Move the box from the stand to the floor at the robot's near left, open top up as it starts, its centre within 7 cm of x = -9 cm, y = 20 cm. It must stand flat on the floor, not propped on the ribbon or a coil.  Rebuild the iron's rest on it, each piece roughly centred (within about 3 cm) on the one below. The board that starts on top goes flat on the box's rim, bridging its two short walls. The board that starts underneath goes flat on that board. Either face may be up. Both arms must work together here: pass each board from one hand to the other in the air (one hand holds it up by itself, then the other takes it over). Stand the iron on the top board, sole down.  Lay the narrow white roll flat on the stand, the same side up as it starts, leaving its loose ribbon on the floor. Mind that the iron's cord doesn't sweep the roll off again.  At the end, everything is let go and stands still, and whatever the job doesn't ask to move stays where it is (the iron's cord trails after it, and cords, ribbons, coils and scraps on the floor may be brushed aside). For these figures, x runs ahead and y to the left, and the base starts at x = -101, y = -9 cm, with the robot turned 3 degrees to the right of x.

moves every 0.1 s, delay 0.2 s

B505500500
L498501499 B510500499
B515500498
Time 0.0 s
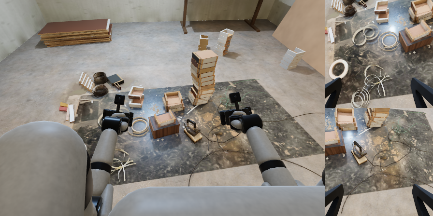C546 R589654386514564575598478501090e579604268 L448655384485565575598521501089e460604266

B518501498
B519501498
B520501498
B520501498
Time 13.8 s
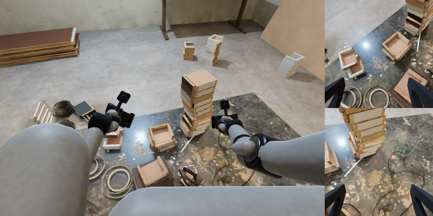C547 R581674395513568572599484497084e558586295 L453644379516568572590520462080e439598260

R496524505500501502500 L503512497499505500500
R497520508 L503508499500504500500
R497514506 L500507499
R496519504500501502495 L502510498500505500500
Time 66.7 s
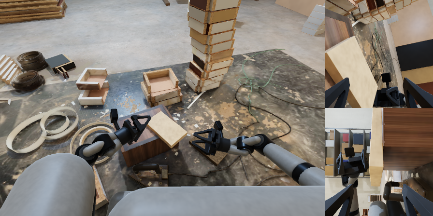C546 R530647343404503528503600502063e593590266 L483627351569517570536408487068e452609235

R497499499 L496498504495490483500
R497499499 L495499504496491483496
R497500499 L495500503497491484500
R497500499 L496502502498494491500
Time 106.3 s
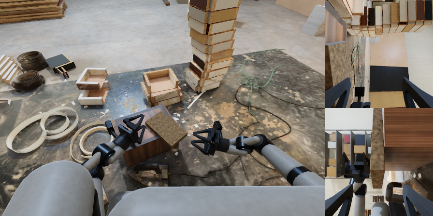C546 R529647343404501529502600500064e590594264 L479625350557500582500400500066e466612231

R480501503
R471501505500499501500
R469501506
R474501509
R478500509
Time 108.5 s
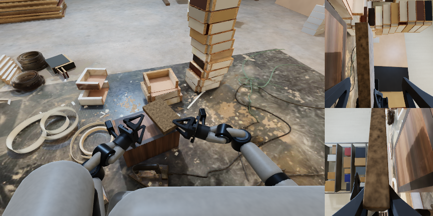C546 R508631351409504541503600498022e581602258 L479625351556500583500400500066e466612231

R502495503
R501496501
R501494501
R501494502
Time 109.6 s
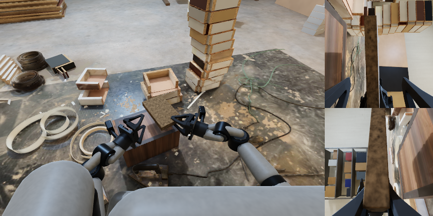C546 R507627353411503546503600498022e578604256 L479625351556500583500400500066e466612231

hold
hold
hold
L506500509500501499500
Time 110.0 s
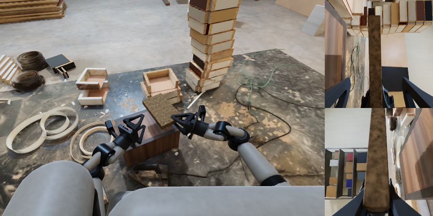C546 R507626354411502546502600498022e578604256 L479625351556500583500400500066e466612232

L512501517500502497500
L517498524500502497500
L516497525
L515497522
L513498519
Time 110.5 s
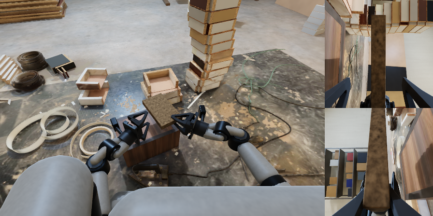C546 R507626353411502546501600498022e578604256 L484626357558499582497400501066e466612237

L507498511500500499460
L503498505500500499460
L500500501500500500460
L501501500500500500468
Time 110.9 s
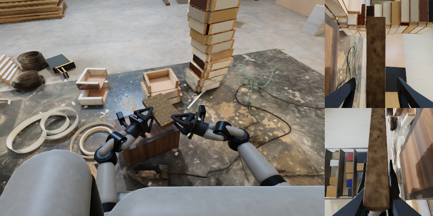C546 R507626354411502546501600498022e578604256 L488626363558498582497400500052e468612243

L501500500500500500479
L500500500500500500479
L501499500500500500479
hold
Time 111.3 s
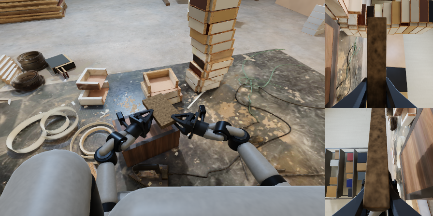C546 R507626354411502546501600498022e578604256 L488626363558499582497400501022e468612243

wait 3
R500500500500500500540
R500500500501500500540
R500501500500500500539
R501505499499500499519 L500498500
R501506499499500498505 L500497501
R502506500 L500497500
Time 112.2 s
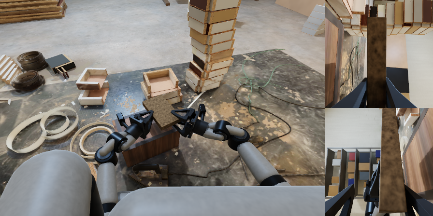C546 R506624354411500546499600500063e578604256 L488627362557501582498400503022e468612242

R502505500 L501497500
R502506499 L500497501
R512506494 L500497501
R521506489 L501497501
R531509483502498495500 L492496496
R534513478503497492500 L483495491
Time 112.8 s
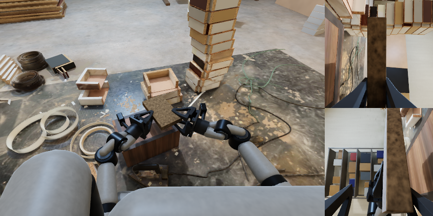C546 R508622354412498547499600501065e579604255 L488627362557501582498400503022e468612242

R526512483503497492500 L483495491
R519512486504496490500 L480498486
R516511487507495487500 L477497479
R515510490506496488500 L476497481
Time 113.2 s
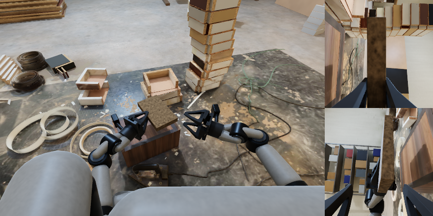C546 R519622349410501544505600507065e586602251 L482626360557500582497400502021e466612240

R513511492506497489500 L478501480
R511511491507496488500 L479500476
R512510492507496488500 L475499476
R512510493507496488500 L476500475501500501490
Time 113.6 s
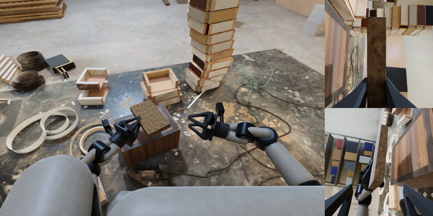C546 R523622346409508540517597518065e591599249 L474627352557500582497400503021e463612235

R511510493507496487500 L477499474
R511509494507496488500 L477500475
R509510494507496488500 L477501475
R507511493508496488500 L476500474
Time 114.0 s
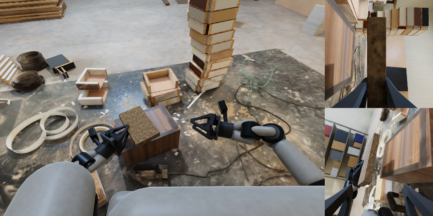C546 R526623343408517536528591530065e595596248 L463628343556501583498400502021e459610228

R506509493508496489500 L475502475501500501490
R504511492507495489500 L476503475
R503513492507494488500 L476504473
R502511492507494489500 L476502475e495496489
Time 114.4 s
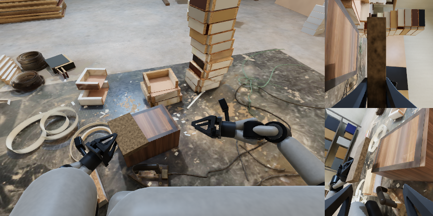C546 R527623342409524533537583542065e599594247 L454628333556500583499400501021e456608222

R498511491507493490500 L476503476e495495490
R497510492508493489500 L475504476500499500490
R497509492507494489500 L476504476
R495509492507493490500 L474506476500500501490
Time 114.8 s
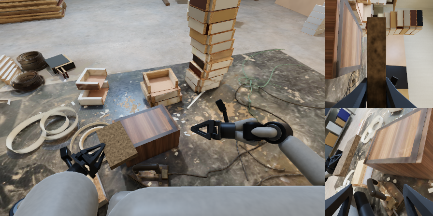C546 R526626339410532529543573554065e601591247 L444630324556500583499400501021e453606218

R494511492507492489500 L474507476
R494510492507492490500 L474506478499500502490
R492508493508492490500 L474507480
R490510492508492490500 L472509480
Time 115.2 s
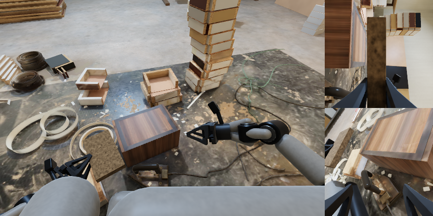C546 R523627336411539524545563564065e603589249 L435632316555500583500400501021e448603214

R490510491507492491500 L472510481499500502490
R490510492507492491500 L471510483
R488510492507491490500 L470512484500500502490
R487509492507492491500 L471513487499500503490e484492506
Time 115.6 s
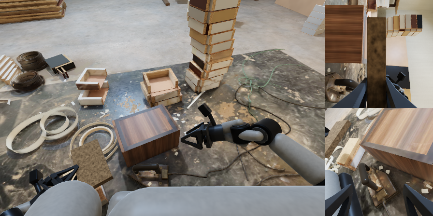C546 R517629332414547518543550576065e603588251 L424637307555502583501400502021e441598211

R487509493508492491500 L474514488e486494508
R485510492508491491500 L472514489500499501490
R486508493507492492500e499493515 L473511491
R484508494508491490500e497493518 L477515493500500502490
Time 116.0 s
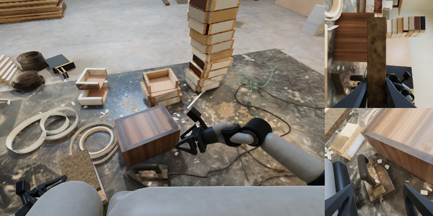C546 R511633328418555512538538585065e602587255 L413644301554505584504400504021e434595213

R483511494511489488500 L479520494
R481513492511488487500 L484522497500500502490
R480512491510488488500 L489519500
R489508497507493492500 L495508504
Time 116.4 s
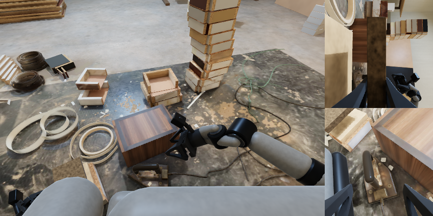C546 R502634323423563506527523593065e600585261 L405653296554507584505400505021e428592218

R491508498506494493500 L496505505
R492512496507494491500 L495506504
R488510493506493492500 L497508503
R494507498505495494500e495495512 L497504502
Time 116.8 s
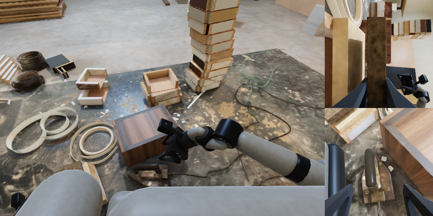C546 R495636321429570505518511598065e597585266 L404659296554507584505400505021e426592224

R498507502504497494500e496494511 L496498503
R499508501504497494500 L496496503
R497507500505497495500 L497497502
R498508500504497495500 L497498501
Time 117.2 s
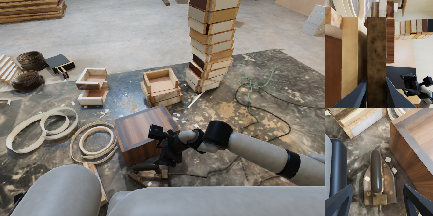C546 R491637318433574502510507599065e594584270 L404661297554507584506400505021e425592227

R499508500504498495500 L497497501
R499508501504498495500 L498497501
R500507500503498496500 L498497501
R503507502502499497500 L498498501e495496500
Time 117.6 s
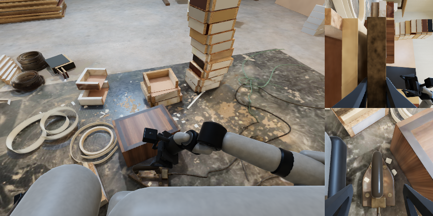C546 R488638317436576502506502600065e592583273 L404661297554507584506400505021e425592227

R505506503502500497500 L498498501e495496500
R505507503501501497500 L497498501
R504506502 L496497501
R504506502 L496497501
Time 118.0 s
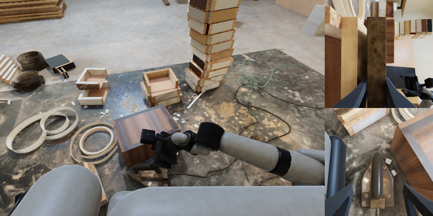C546 R487638317437577502504500600065e591583274 L405661297554507584505400505021e424591227

R505507502 L496497501
R505507501 L496497501
R505506501 L496497501
R505506501 L496497502
R505506501 L497497502
R505507501 L497496502
R505506501 L497496502
R505506501 L496497501
R504505502 L496497502
R504505502 L497497502
R505505502 L497496502
R504505502 L497497502
R504505502 L497497501
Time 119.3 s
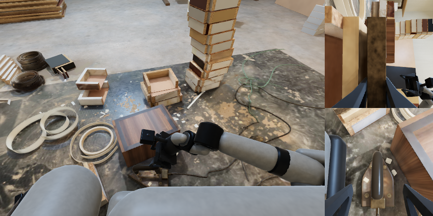C546 R487638317437578502504501600065e591583274 L405662296554507584505400505021e424591227

R504505501 L497497502
R504505502 L496497502
R504505502 L496497502
R504505502 L497496502
R504505502 L497496502
R504505501 L497497501
R503503501 L496497502
R502502501 L496497502
R502501501 L497496502
R502502501 L497496502
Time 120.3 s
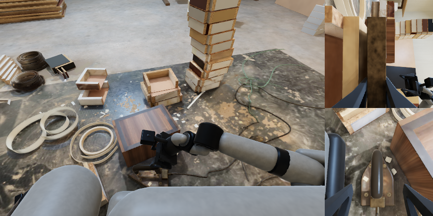C546 R488639317438578502504501600065e591583274 L405662296554507584505400505021e424591227

R502501501 L497497501
R501501501 L496499504
R501501501 L495502505
R502502501 L494502507
R502502501 L494502508
R502502501 L495500507502500501539
R502501501 L496498504501500501539
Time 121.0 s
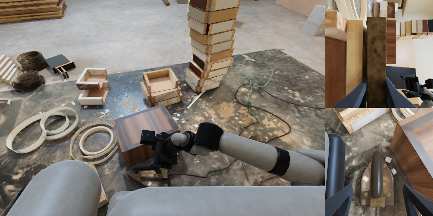C546 R488639317438578502504500600065e591583274 L404663298554507584505400505021e424591231

R502502501 L498499501501500500534
R502502501 L499500500500500500514
R502501501
R502501501
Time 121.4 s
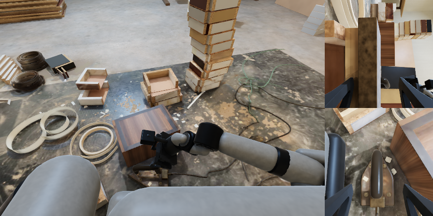C546 R488639317438578502504500600065e591583274 L403662299554506584506400503058e423591234

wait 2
L489500493500498501500
L481499488500496501500
L474493483499495504500
L474484484498495508500
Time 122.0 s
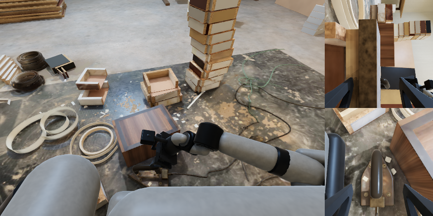C546 R488639317438578503505500600065e591583274 L401662298552505585506400503059e423591233

L482474489497497514500e502489443
L497472490494500517500e513492439
L506473491493501517500
L504474492494499517500
